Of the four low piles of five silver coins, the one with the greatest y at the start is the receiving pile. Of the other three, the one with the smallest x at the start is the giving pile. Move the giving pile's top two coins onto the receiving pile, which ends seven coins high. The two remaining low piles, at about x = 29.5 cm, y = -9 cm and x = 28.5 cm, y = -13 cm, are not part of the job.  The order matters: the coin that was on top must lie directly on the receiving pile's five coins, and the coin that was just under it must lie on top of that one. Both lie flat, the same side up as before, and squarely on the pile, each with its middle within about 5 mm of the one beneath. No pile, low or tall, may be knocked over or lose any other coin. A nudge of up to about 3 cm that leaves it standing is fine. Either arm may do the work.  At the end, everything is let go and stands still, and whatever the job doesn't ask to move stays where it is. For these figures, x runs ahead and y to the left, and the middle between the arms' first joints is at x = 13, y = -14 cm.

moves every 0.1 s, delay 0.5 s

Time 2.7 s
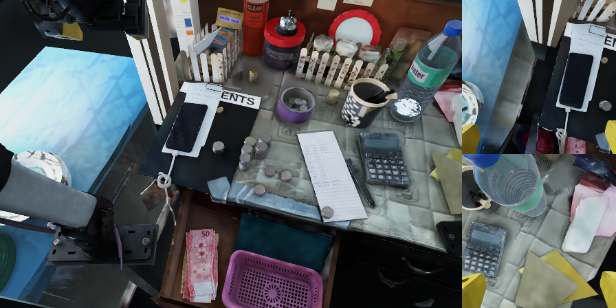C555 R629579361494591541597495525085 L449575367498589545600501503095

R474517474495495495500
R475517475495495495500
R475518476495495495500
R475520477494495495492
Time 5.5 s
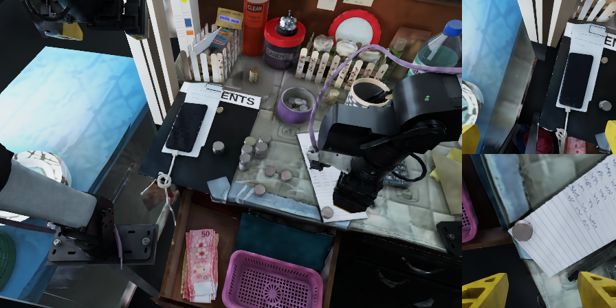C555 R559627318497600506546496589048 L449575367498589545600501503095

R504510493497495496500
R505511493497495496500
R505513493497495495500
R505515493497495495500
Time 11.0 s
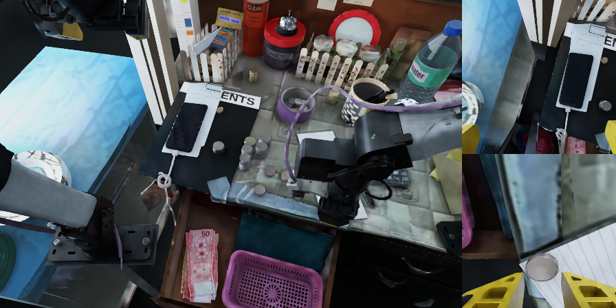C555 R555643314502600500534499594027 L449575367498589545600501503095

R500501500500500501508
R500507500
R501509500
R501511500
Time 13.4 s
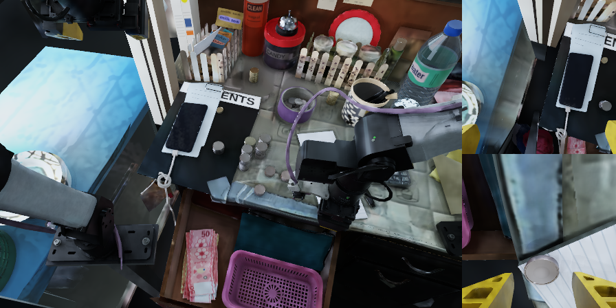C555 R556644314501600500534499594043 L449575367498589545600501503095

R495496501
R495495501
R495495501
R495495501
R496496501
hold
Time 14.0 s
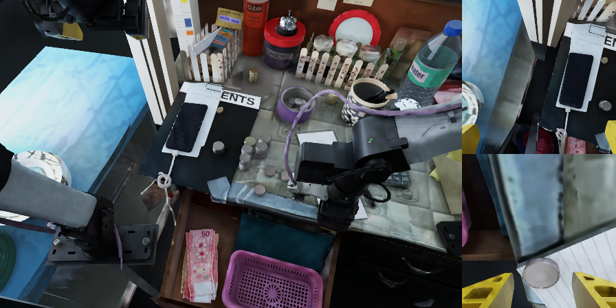C555 R556645314503600500534499594043 L449575367498589545600501503095

hold
hold
hold
hold
R500500500500500500483
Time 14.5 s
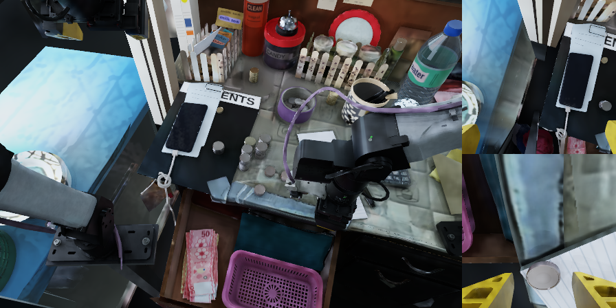C555 R554644314501600500534500594043 L449575367498589545600501503095

R499500500500500501483
R499500500500500501486
R499500500500500500495
hold
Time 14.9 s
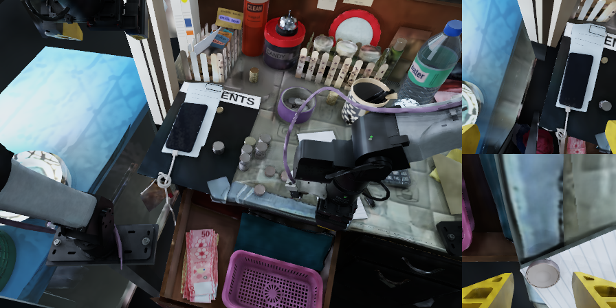C555 R555644314501600500534499594043 L449575367498589545600501503095

hold
hold
hold
hold
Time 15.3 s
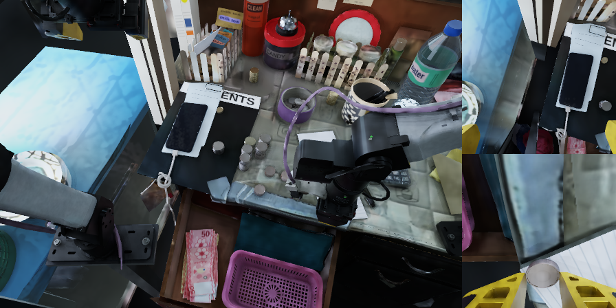C555 R555644314501600500534499594024 L449575367498589545600501503095

hold
hold
R500500500500500500520
R500500500500500500520
R500500500500500500512
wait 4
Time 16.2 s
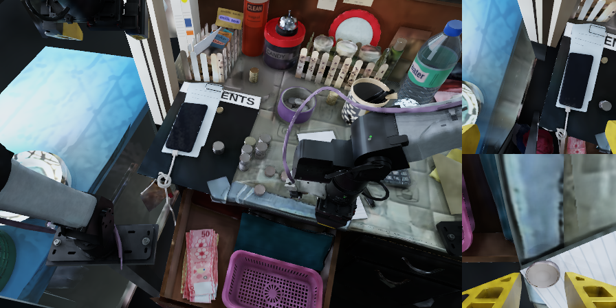C555 R554643314501600500534499594043 L449575367498589545600501503095

hold
hold
hold
hold
R500501500
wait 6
R500500500500500500483
R500499500500500500483
R500499500500500500486
R500499500500500500495
hold
hold
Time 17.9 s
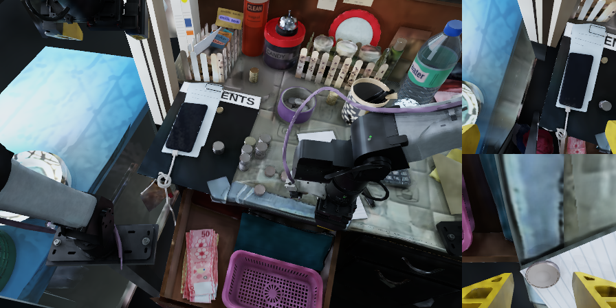C555 R554644314501600500534499594036 L449575367498589545600501503095

hold
hold
hold
hold
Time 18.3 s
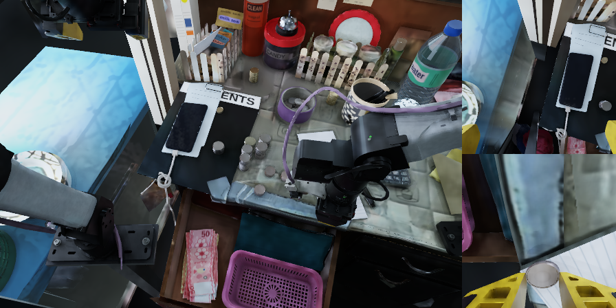C555 R554643314501600500534499594024 L449575367498589545600501503095

hold
hold
R501500500500500500520
R501500500500500500520
R501500500500500500511
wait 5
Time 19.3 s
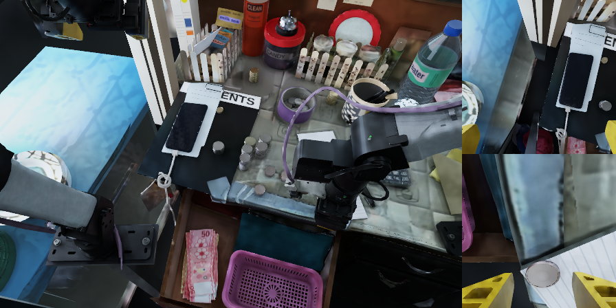C555 R554643314501600500534499594043 L449575367498589545600501503095

hold
hold
hold
R500501500
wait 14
R500500500500500500483
R500499500500500500483
R500499500500500500486
R500499500500500500495
hold
hold
hold
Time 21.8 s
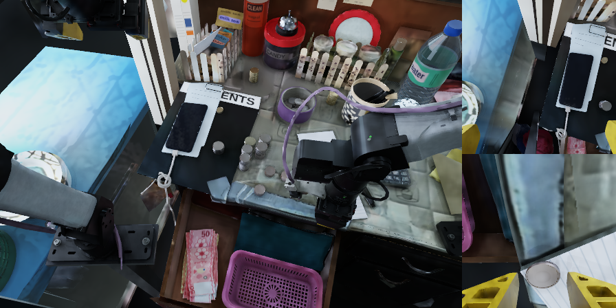C555 R554644314501600500534500594027 L449575367498589545600501503095

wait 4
R500497500
R500495500
R498492501
R495489502
R486487506
R479486508
R472489512
R471494514
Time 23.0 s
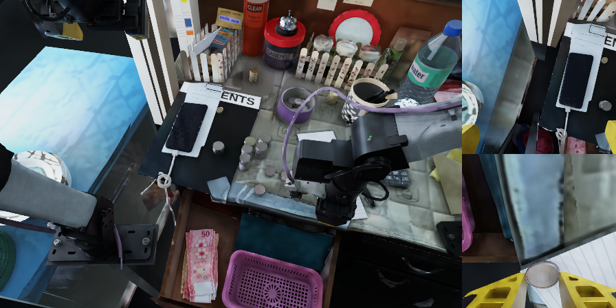C555 R555644314502600500534499594024 L449575367498589545600501503095

R468497516
R466497517499500497500
R474498513499500497500
R475499513499500497500
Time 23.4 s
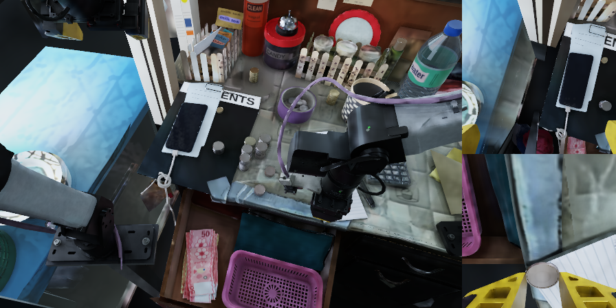C555 R548639316499600500534500594024 L449575367498589545600501503095

R478501512499499496500
R479502510500499496500
R483504509499500496500
R489504507499500496500
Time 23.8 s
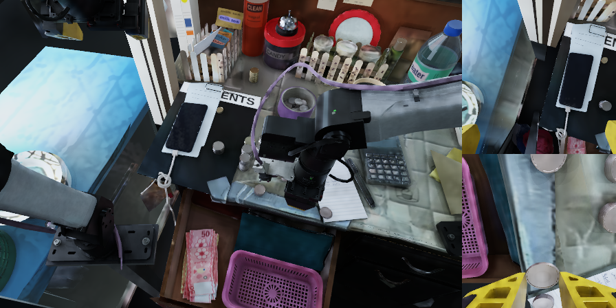C555 R535637322498600501534500594024 L449575367498589545600501503095

R489503508499500496500
R493504507499500497500
R495505506500500497500
R497506504499500496500
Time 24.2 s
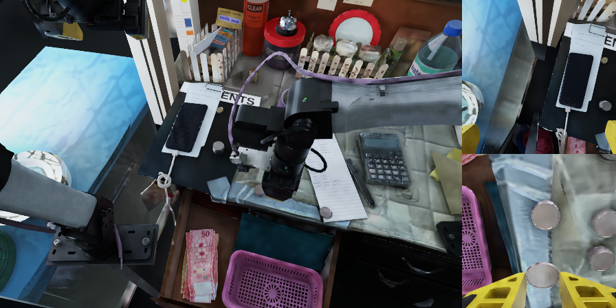C555 R526637325498600501533500594024 L449575367498589545600501503095

R494505504
R494506504
R498506503
R500507503
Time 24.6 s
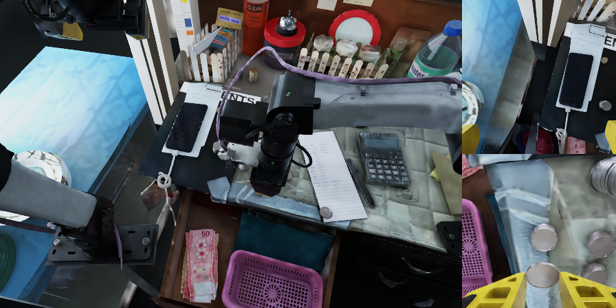C555 R522636327499600500533500594024 L449575367498589545600501503095

R499508503
R499507503
R500507502
R501506502
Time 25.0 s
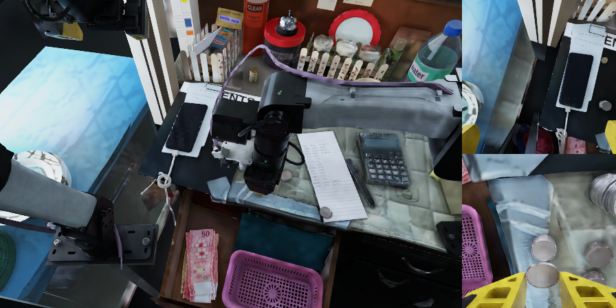C555 R520637328500600500533500594024 L449575367498589545600501503095

R501505502
R500505502
R500505502
R500505501
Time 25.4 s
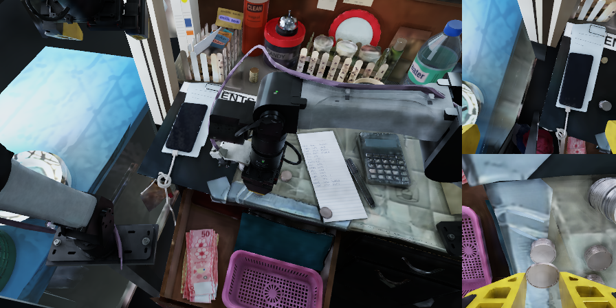C555 R519637329501600500533500594024 L449575367498589545600501503095

R501504500
hold
hold
hold
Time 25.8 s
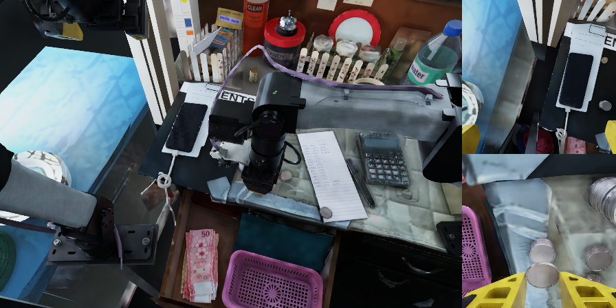C555 R519638329501600500533500594024 L449575367498589545600501503095

R501504499
R503507498
R503508498
R501505498
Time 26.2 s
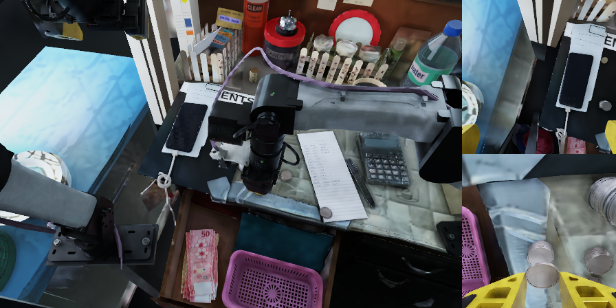C555 R519639329502600500533499594024 L449575367498589545600501503095

R495499500501500505500
R494498500501500505500
R495495500501500505500
R495496500501500505500
R495497500501500505500
R495497500501500504500
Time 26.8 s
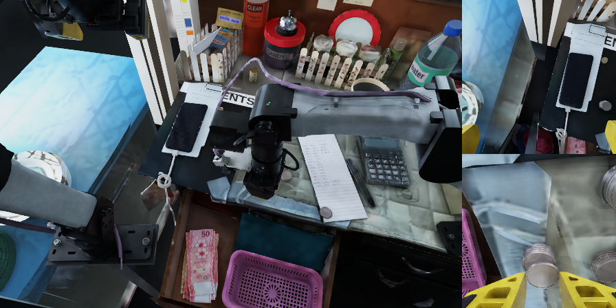C555 R522644329506600499533499594024 L449575367498589545600501503095

R495497500501500504500
R495497500501500504500
R495497500501500504500
R495497500501500504500
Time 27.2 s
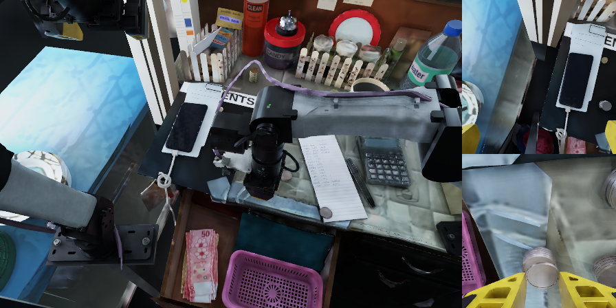C555 R522645329505600499533499594024 L449575367498589545600501503095

R495497500501500503500
R495497500
R497497500
R500497500
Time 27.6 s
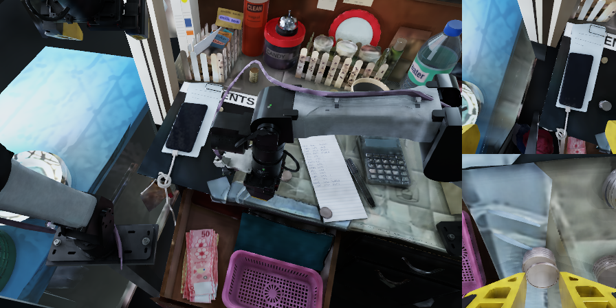C555 R522645329505600499533499594024 L449575367498589545600501503095

R501497500
R502497500
R502497500
R502497500
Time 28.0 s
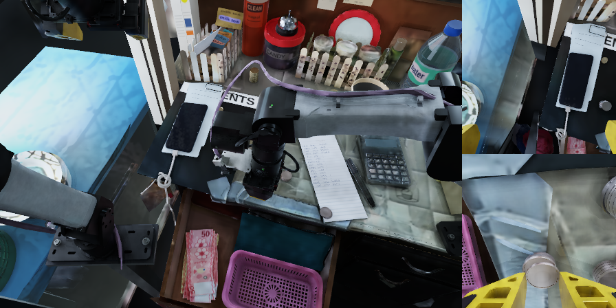C555 R520645329502600500533500594024 L449575367498589545600501503095

R501497500
R501497499
R501497500
R501497500
R501497500
R501497499
R500497500
R499498500
R498498501
R498498500
R498498501
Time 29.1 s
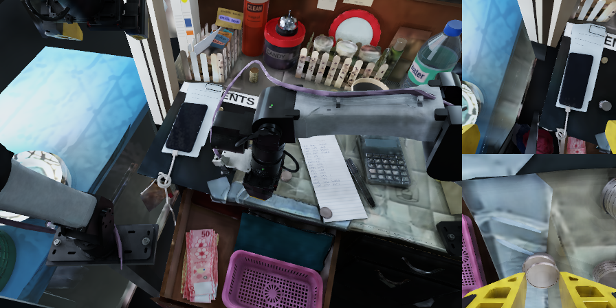C555 R521645329503600500533499594024 L449575367498589545600501503095

R498498500
R498498500
R497498500
R497498500
R498499500
R501502499
R502503499
R502503499
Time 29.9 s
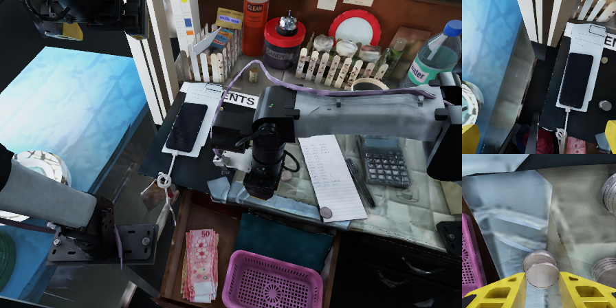C555 R521644329502600500533499594024 L449575367498589545600501503095

R502503499
R502503499
R501503500
R501503500
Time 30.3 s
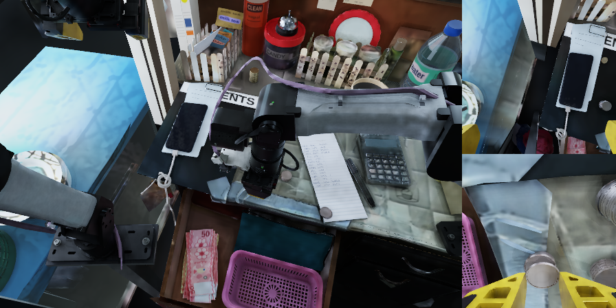C555 R520643329501600500534500594024 L449575367498589545600501503095

R501503500
R500503500
R500503500
R500503500
R500503500
R500503500
R500503500
R500503500
R501504500
R501504499
R501504500
R501504500
R501504500
R501504499
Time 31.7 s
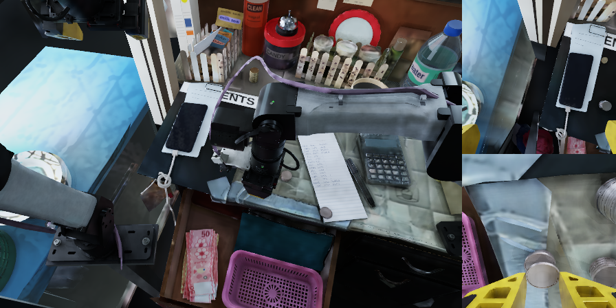C555 R520643329501600500534500594024 L449575367498589545600501503095

R501503500
R501502500
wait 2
R501501499
R502501498
R502501498
R501499498
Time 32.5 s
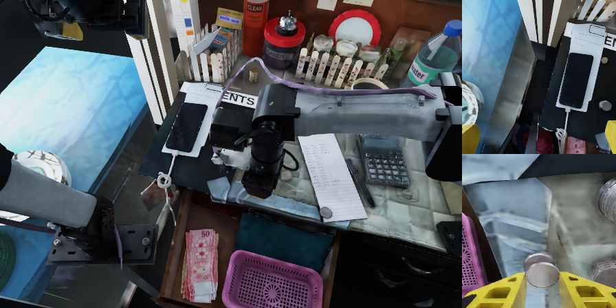C555 R520643329501600500534500594024 L449575367498589545600501503095

R498496499
R498496499
R498496499
R498496499
R498496499
R498496499
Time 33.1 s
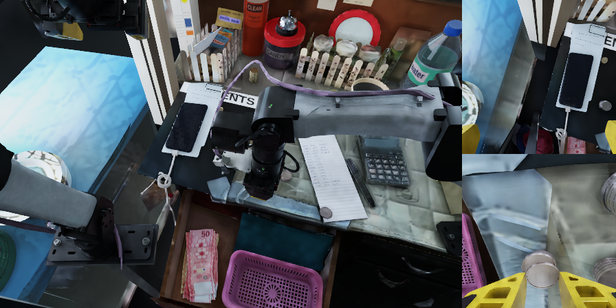C555 R521645329503600500534499594024 L449575367498589545600501503095

R498496499
R498496499
R498496499
R498496499
R498496500
R499496500
R500496501
R500497501
R500497501
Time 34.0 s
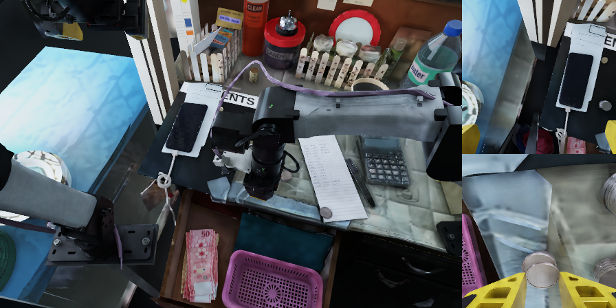C555 R521645329503600500534499594024 L449575367498589545600501503095

R500497501
R500497501
R500497501
R500497501
R500498501
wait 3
R501499500500500500511
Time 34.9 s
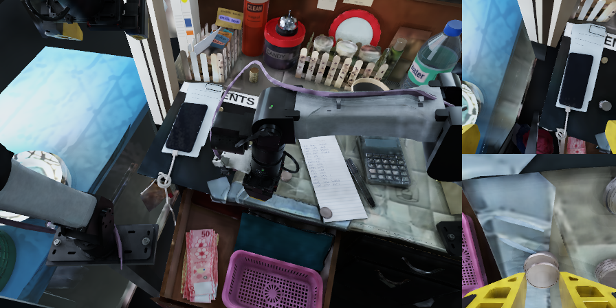C555 R520644328502600500534499594024 L449575367498589545600501503095

R501499500500500500511
R501499500500500500507
hold
R501502500
R501502500
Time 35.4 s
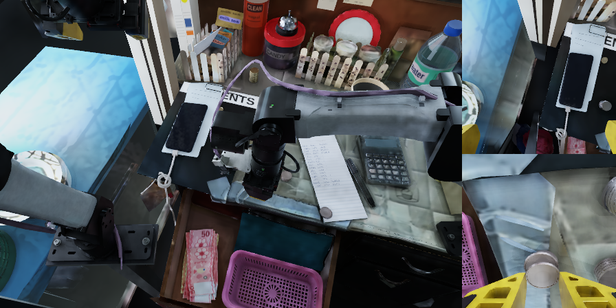C555 R520644328502600500534499594028 L449575367498589545600501503095

R501499500
R501495500
R506492498
R509488496
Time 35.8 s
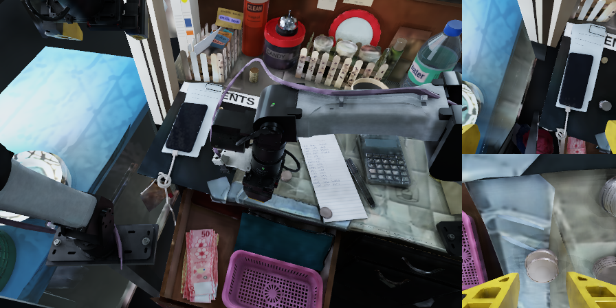C555 R520643328501600500534500594034 L449575367498589545600501503095

R518487493
R523488490
R529492487
R529495484501500503500
R518498487501500504500
R517500487501501504511
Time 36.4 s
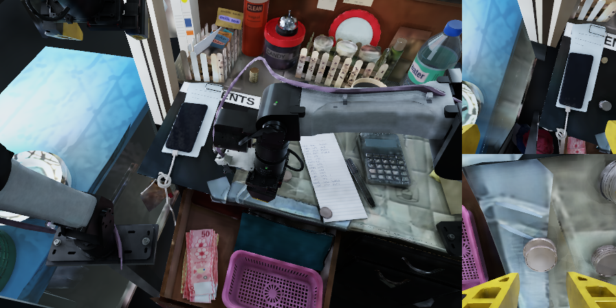C555 R524641327503600500534499594034 L449575367498589545600501503095

R520502487501501504511
R523504487500501502505
R523502486500501503500
R518502488501501504500
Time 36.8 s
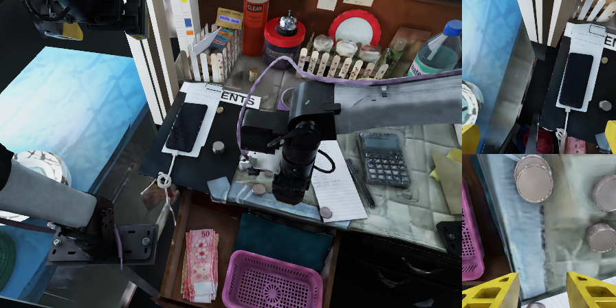C555 R537637323505600499533499594034 L449575367498589545600501503095

R514504490500501503500
R510505491
R508507492
R508508493
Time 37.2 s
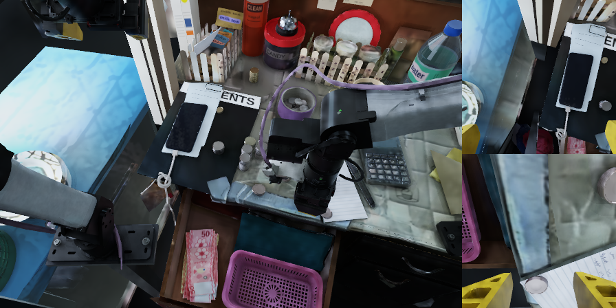C555 R546637319504600499533499594045 L449575367498589545600501503095

R505508494
R500508496
R499511496
R498512497
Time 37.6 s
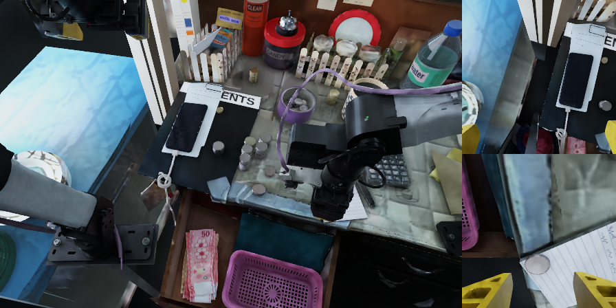C555 R553638316503600500534499594045 L449575367498589545600501503095

R496511498
R495510498
R496511498
R497512498
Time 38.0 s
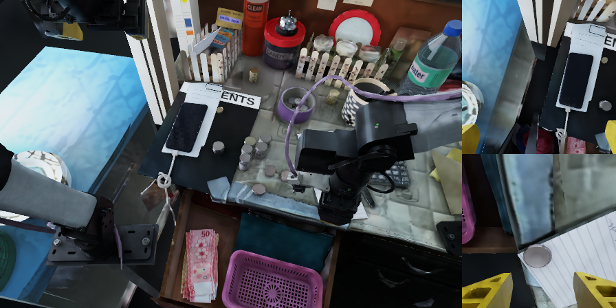C555 R556639315503600500534499594045 L449575367498589545600501503095

R498512498
R498511498
R498511498
R499511497
